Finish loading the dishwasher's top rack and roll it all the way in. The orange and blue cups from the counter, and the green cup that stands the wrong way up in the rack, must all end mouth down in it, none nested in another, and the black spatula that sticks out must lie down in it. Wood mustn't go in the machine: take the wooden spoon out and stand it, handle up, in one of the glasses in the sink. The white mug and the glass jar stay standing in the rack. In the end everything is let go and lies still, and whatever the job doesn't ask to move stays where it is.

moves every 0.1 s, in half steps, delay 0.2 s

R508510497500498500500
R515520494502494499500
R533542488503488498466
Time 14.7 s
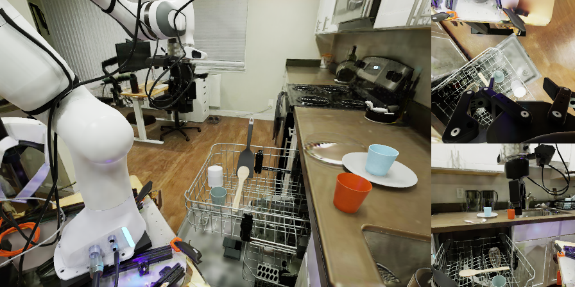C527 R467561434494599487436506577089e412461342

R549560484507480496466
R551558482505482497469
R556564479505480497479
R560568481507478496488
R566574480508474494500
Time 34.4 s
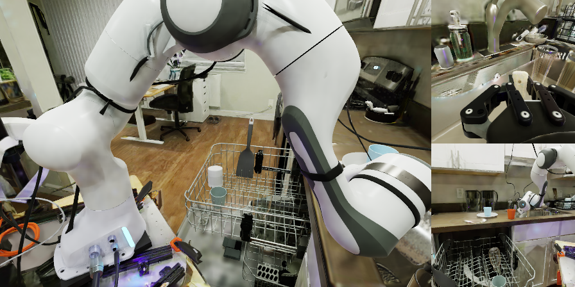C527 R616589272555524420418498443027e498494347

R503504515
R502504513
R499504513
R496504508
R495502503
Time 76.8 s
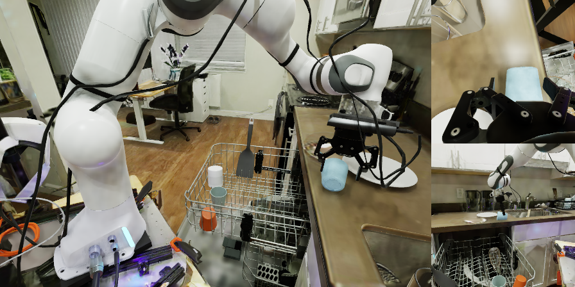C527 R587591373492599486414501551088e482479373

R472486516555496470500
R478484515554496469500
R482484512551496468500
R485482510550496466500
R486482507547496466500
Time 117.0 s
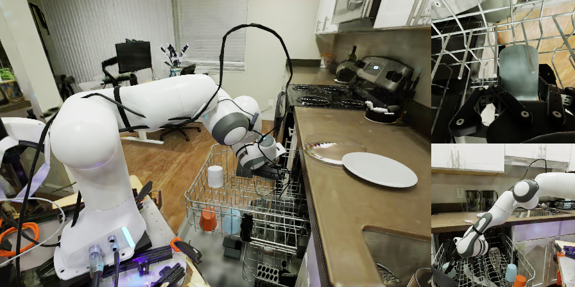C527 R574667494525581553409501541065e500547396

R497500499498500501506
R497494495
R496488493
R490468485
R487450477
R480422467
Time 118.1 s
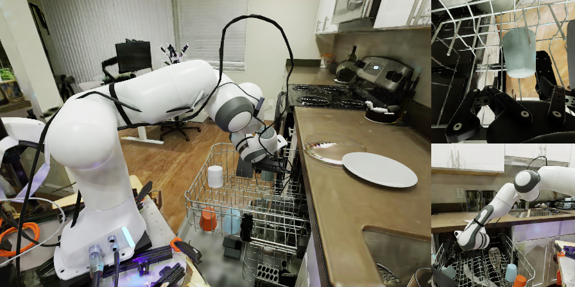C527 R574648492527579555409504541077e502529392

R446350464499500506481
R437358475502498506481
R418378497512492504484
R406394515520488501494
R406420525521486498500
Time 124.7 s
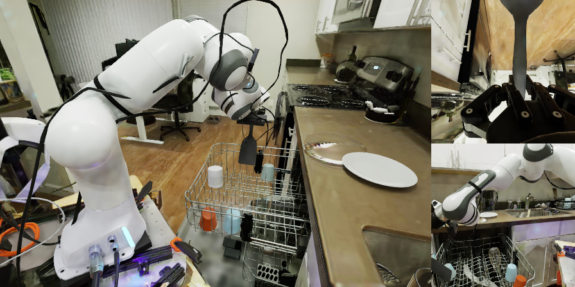C527 R550596526519567571403501526026e492505394

R464526401452522518490
R465538395450522519490
R465540395450524519490
R468546399455524519490
R470550402460522515490
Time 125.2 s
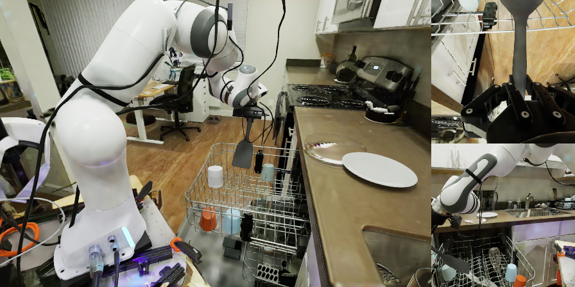C527 R545603514516587546405500532026e479493400

R476542418469518511490
R478548421472518509490
R477554424473516511490
R477562424473516511490
R478570428475516510490
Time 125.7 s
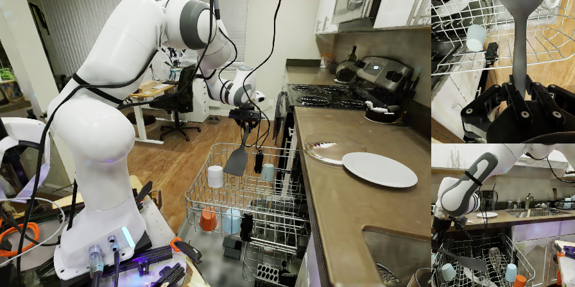C527 R540614501512596525408501539026e474492405

R477576431474516508490
R478578432474516508490
R482556449482514505490
R486554454483512507490
R487558453482512505490
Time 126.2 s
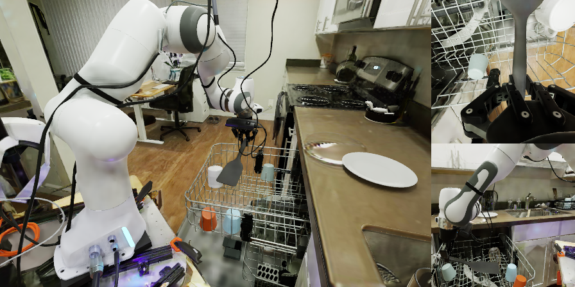C527 R536628491507599509410503543026e473496408

R489562452482514505490
R491568455483512504490
R494566463488512503490
R496558469489510502490
R499542477494510502490
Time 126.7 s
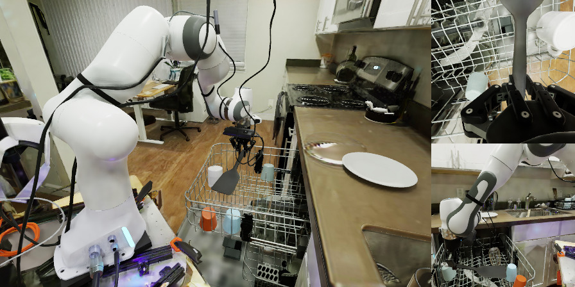C527 R533642483503600499411504545026e474501411

R500532483496510501490
R503526486497510499490
R504522488499508498490
R505520489499508498490
R505518489501508497490
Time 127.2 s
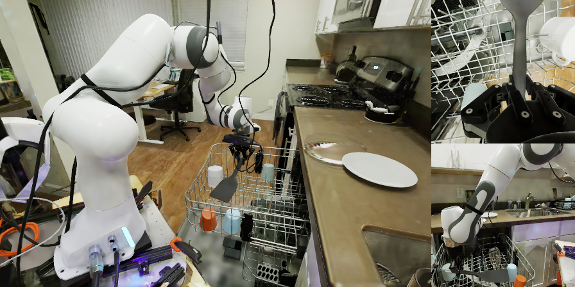C527 R532649481502600496411504546026e476506413

R504512492501508497490
R506512494502508496490
R506514494502508496490
R506512494502508496490
R507510496502508496490
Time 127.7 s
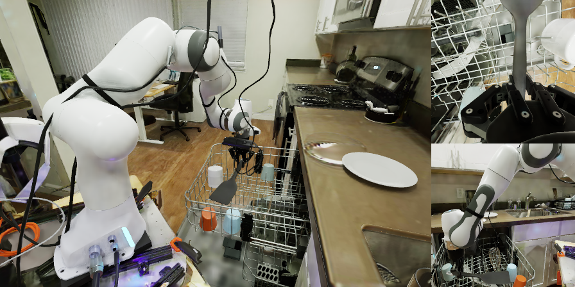C527 R531652480502600495411504545026e476508414

R509504496502508496490
R509500496504508495490
R508498497504508495490
R507498496502508496490
R503498493503506498490
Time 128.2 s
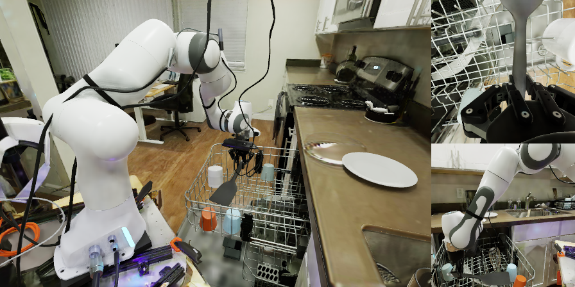C527 R532653480502600495411504546026e476509414

R500498493
R497498492
R496498493
R496498493
R496498493
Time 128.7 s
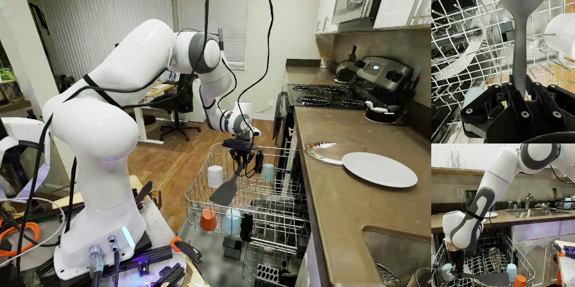C527 R533653480503600496413505548026e476509414

R497498495
R498496497
R500496500
R501494502
R499494503
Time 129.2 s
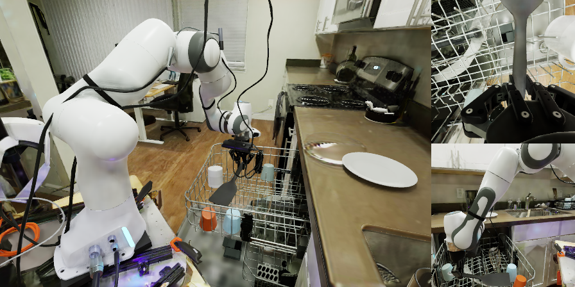C527 R532653479503600496413505548026e476509414

R499494503
R499496503
hold
hold
hold
R497500499498500501519
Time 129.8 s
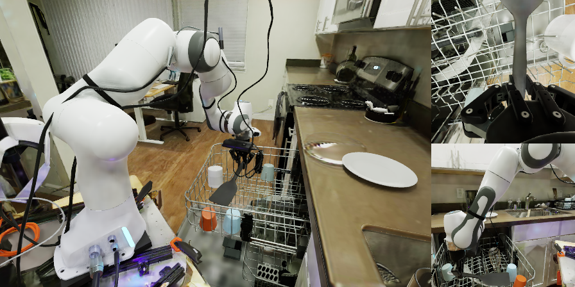C527 R533653479503600497413505549026e476508414

R497500499498500501519
R499500498498500501519
R499500498498500501511
R499492498497498499500
R498484497
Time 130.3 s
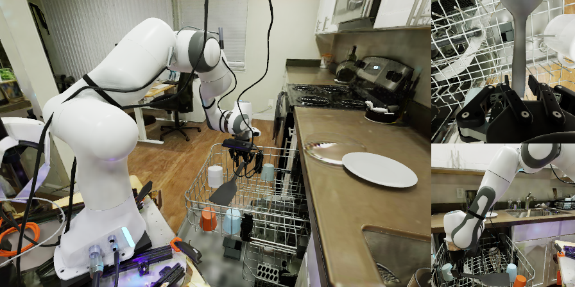C527 R532652480503600497413504549045e476508414

R495462496493492500500
R491444494489486498500
R480424492485476496500
R471412489481470493500
R459414482478462493500
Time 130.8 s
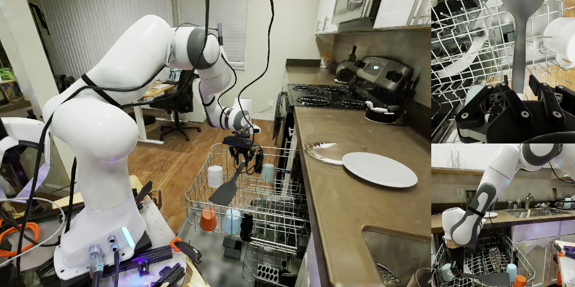C527 R532646480504600494410507544045e474504413

R451420478474458491500
R442438472474454491460
R437452468473454489460
R430470465472454490460
R429480463472454490469
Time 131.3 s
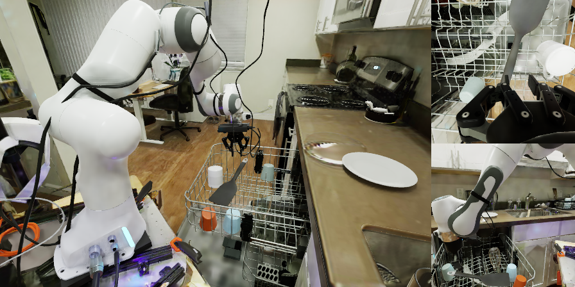C527 R523632478513598482403516518031e466494411

R428484464472452490478
R429486466474452491488
R429484466474452491500
R429482466474454491500
R430482468473454489500
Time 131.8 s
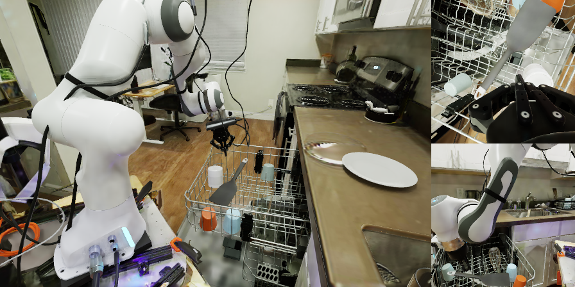C527 R507630472526592471404522482000e455488412

R431482469473454489500
R430488472474452491500
R430492475474452491500
R429502478474454491500
R429510481474454491500
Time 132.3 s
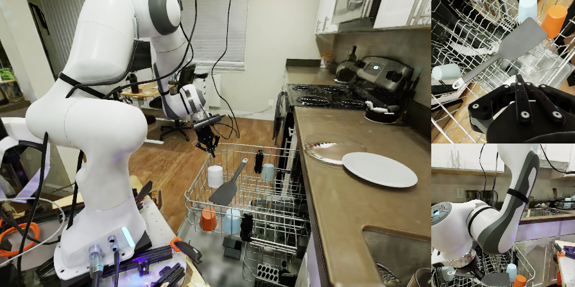C527 R494629467540586467414522454000e447485412

R427516484474454491500
R426520487474454491500
R426524490474454491500
R425530493473454489500
R432538493473454489500
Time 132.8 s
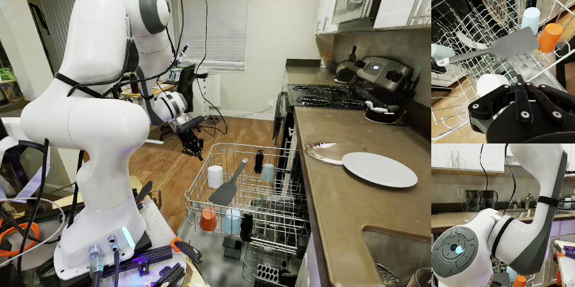C527 R479631463554578468432518428000e438485413

R441546494473454489500
R464558497474456491500
R484564498476462492500
R499558503481470493500
R512554507484478494500
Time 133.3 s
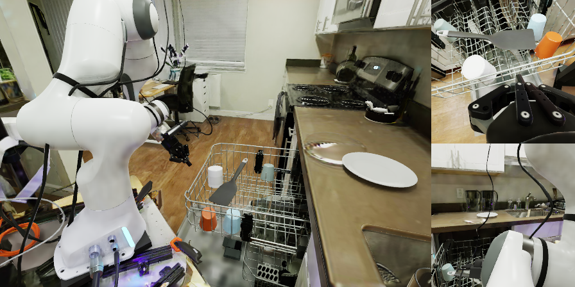C527 R468638460567570474457508410000e431489417

R515548514488482493500
R515542519491484494500
R513538520492486496500
R511536519493488497500
R509532520495490496500
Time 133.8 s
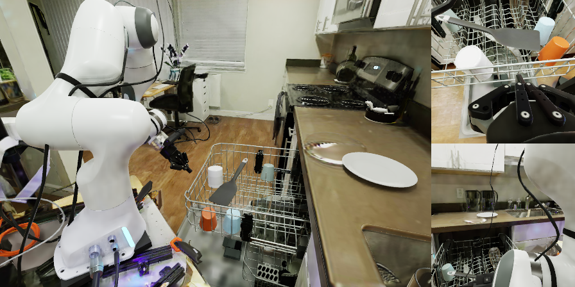C527 R469645458571566477467502406000e430494421

R509532520496490498500
R509532520496490498500
R508532519496490498500
R506528520498492497500
R505524521499494498500
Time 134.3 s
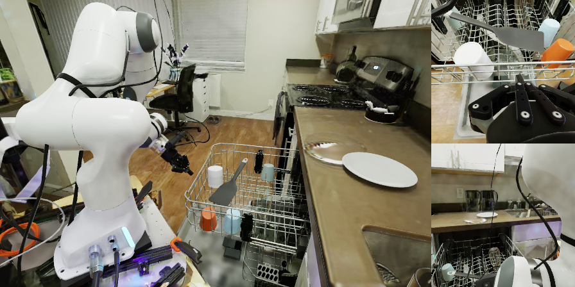C527 R471647458573565478472500404000e429496423

R503520519
R502518521
R503518519
R503518519
R501516516
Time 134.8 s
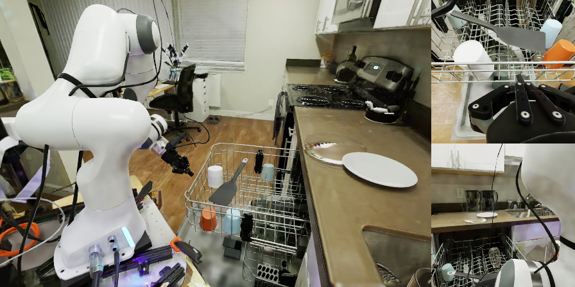C527 R471648459574564479473499404000e429498424

R499514513
R497510507
R498504501
hold
hold
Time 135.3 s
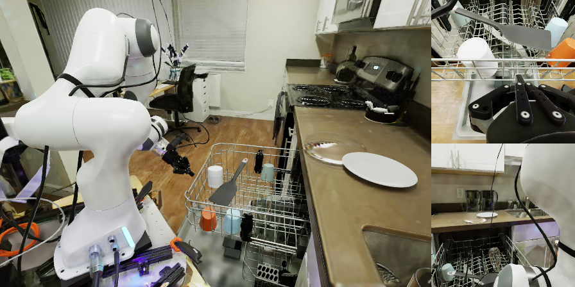C527 R471651461575564480475499403000e427500425

R498498497
R498496497
R498496497
R498496497
R498496497
R498496497
R498496497
R498496497
R499496498
R499496498
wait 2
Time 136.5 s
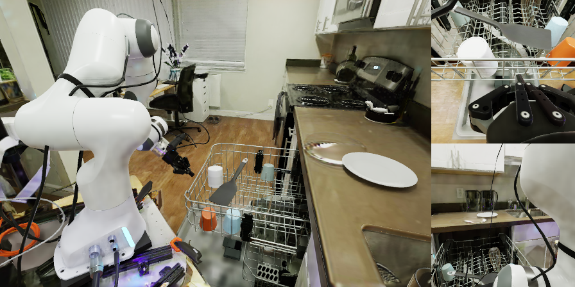C527 R471650461574564480474499403000e427500425

R499500496
R499500496
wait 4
R504500499
R506500498
R517500496
R525500495
R536500493
R543500492
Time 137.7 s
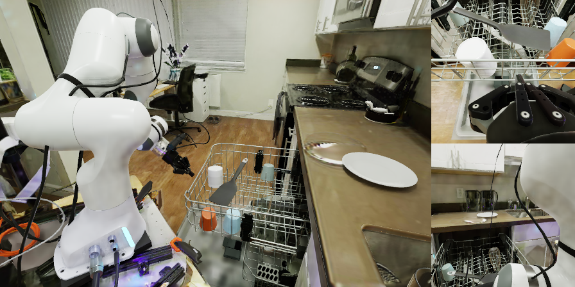C527 R472650460574564479474499404000e428500425

R553502493
R559500491
R570500489
R584498484
R602498479
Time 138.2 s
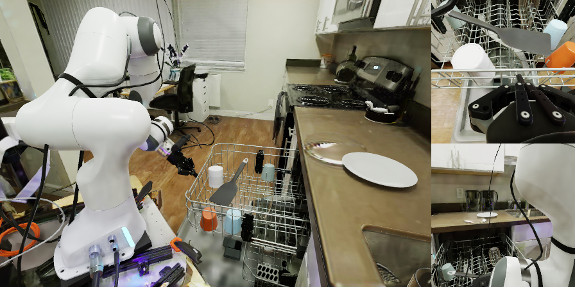C527 R478651458573565479473499404000e431499424

R614498476
R591498482
R593498480
R596498481
R585498483
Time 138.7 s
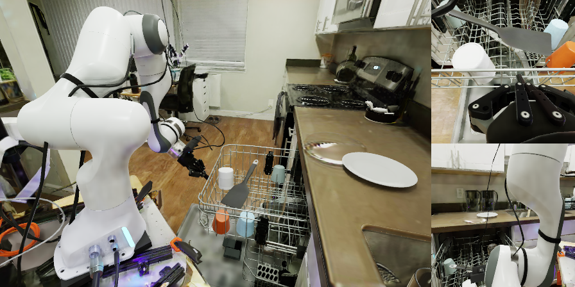C527 R493651454573565479473499404000e437499424

R596498481
R605498477
R604498478
R611500475
R616500475498498494500
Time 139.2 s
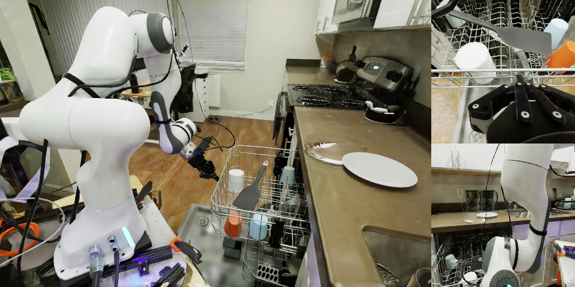C527 R506650451572566479473499404000e443499423

R609502479498496494500
R612504480498496494500
R616508482497496495500
R611510485497496495500
R615510485497496495500
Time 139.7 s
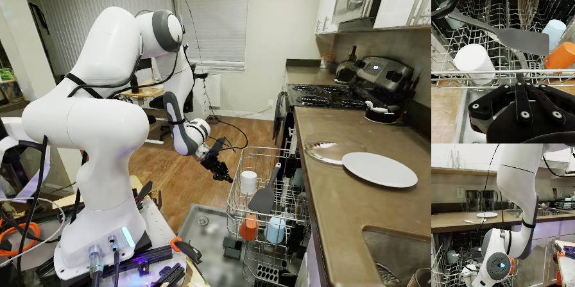C527 R523649445572566479472499404000e450499422

R620510481498496494500
R614510483498494494500
R619510483498494494500
R620510481497496495500
R614512483497496495500
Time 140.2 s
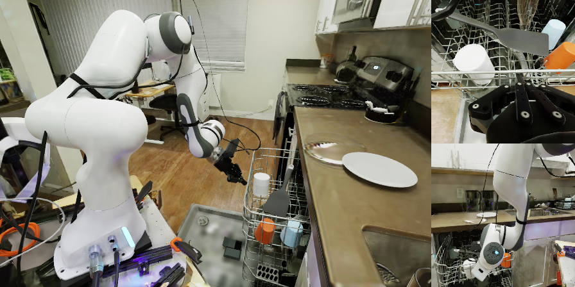C527 R537649441572566479472500404000e457501421

R619512483497494495500
R621512483497494495500
R614512483497494495500
R619512483497494495500
R620512481497494495500
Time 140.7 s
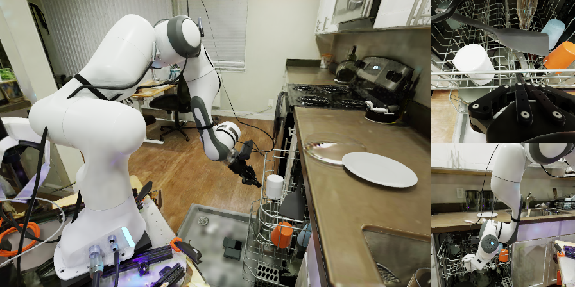C527 R553649437572566479472500404000e465504419

R608512485497494495500
R608512485497494495500
R608512485497494495500
R606512486497492495500
R604512485497492495500
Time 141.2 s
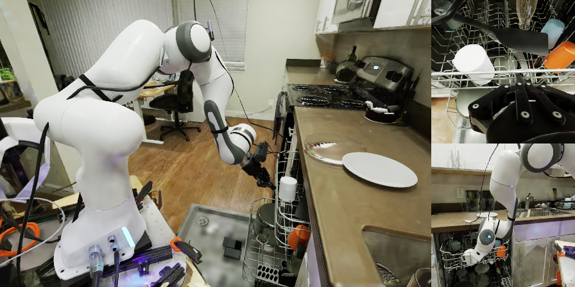C527 R567649433572566478471500404000e472508417

R582512493496492493500
R573512494496492493500
R565514497497492495500
R556514501497492495500
R556514501497494495500
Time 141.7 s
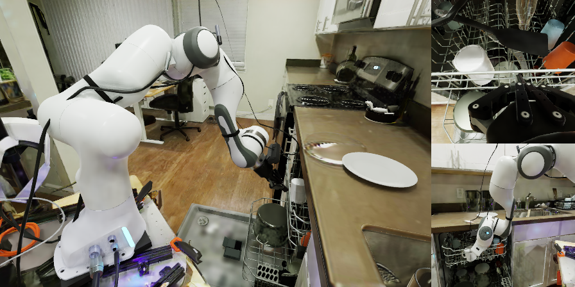C527 R578649430572566478471500404000e478512415

R553514500497494495500
R552514501498494497500
R543514502498494497500
R543512502498494497500
R541512504498494497500
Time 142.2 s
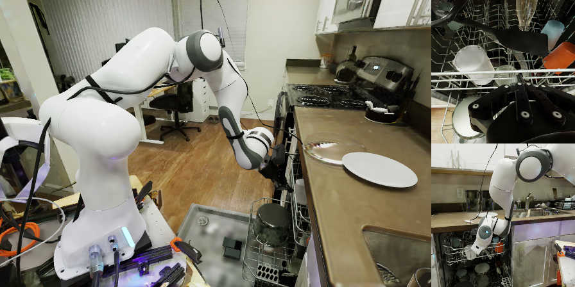C527 R583649429573565478471500404000e480514413

R543512502498494497500
R543512502498494497500
R541512504498494497500
R537512504498494497500
R532512505496494498500
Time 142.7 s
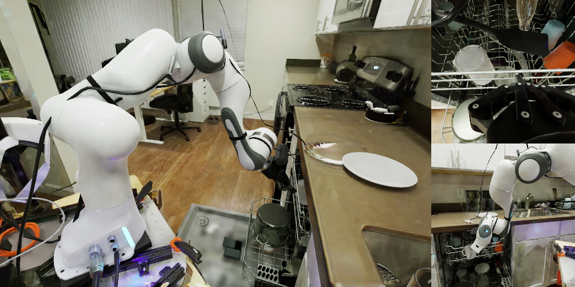C527 R586649428573565479472500404000e481515413

R529512507496494498500
R526512506498494497500
R526512506498494497500
R523512506498496497500
R519510504
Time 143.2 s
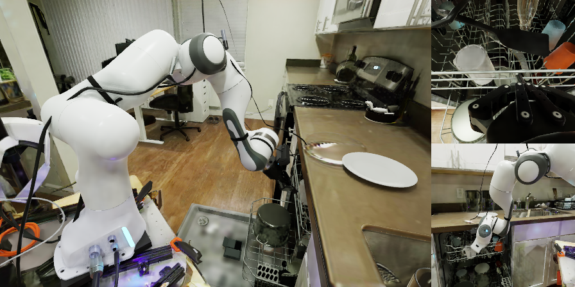C527 R587650429573565479473500404000e482516413

R518504502
R516500499
R517496496
R515494494
R515494494
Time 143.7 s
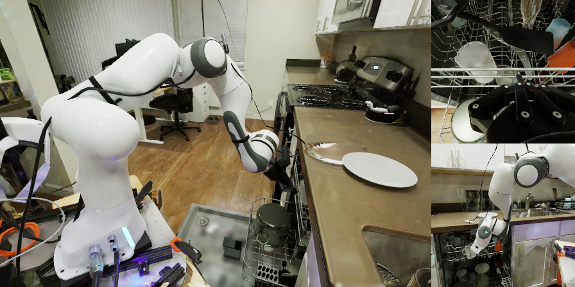C527 R588651430573565480474499403000e482517413

R509490496
R505484497
R487470502
R468454507
R441430513498500497540
R413410518498500497540
R393404517499500498540
R386404510496502498540
R400420498496504498540
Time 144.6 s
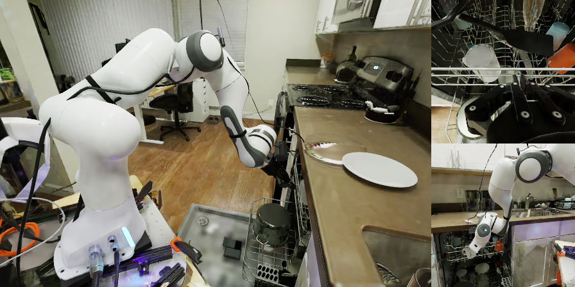C527 R583644435574565482476500403021e478511414

R417438488497504499540
R439458481497504499540
R455474477497506499540
R467482479497504499531
R472486483496504498522
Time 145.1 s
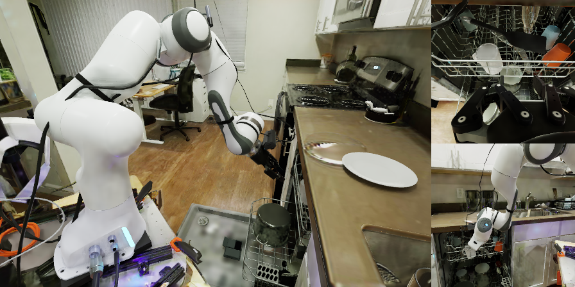C527 R573635437574565482476501403067e471500413

R471486486496504498512
R472484487
R474486491
R479490495
R488494496
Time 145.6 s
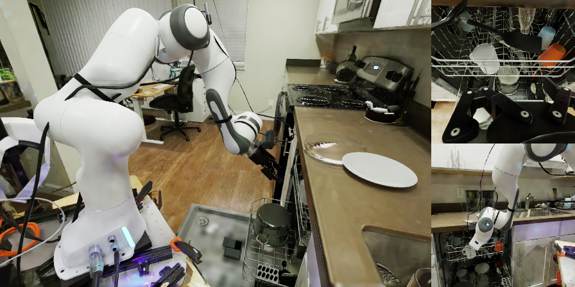C527 R570633435574564480475499403088e470498412

R496498498
hold
R504504502
R504506502
R504504502
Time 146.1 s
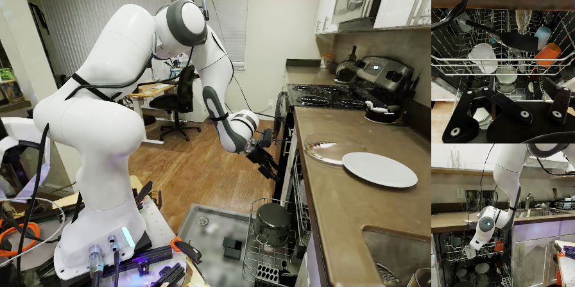C527 R569632434574564479474499403088e468496412

R504504502
R504504502
R504504502
R504504502
R506504501
R506504501
R504504502
R505504504
R502504503
R502504503
hold
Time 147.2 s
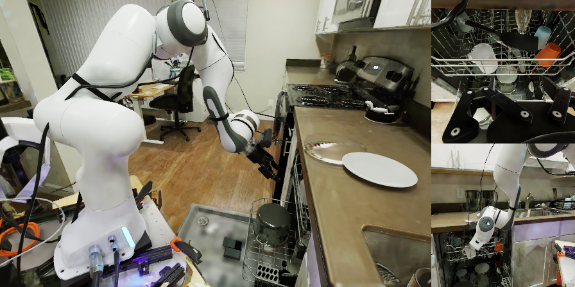C527 R569633434574564479474499404088e469497412

hold
hold
hold
hold
hold
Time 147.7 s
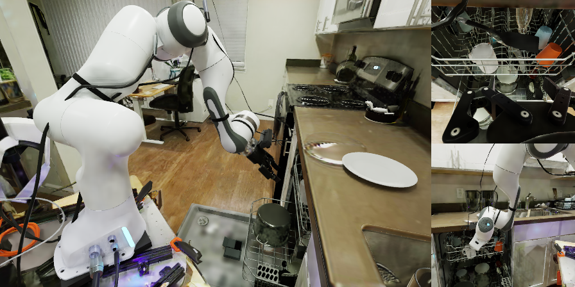C527 R569633435574564479474499403088e469497412

hold
hold
hold
hold
hold
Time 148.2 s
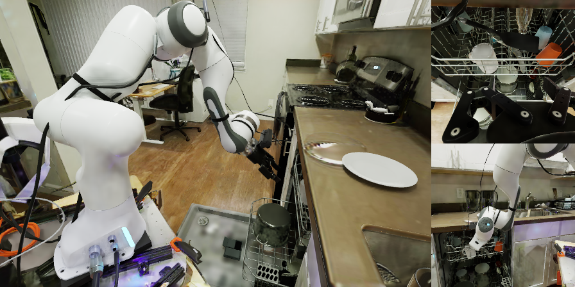C527 R570633435574564479474499403088e469497412

hold
hold
hold
hold
hold
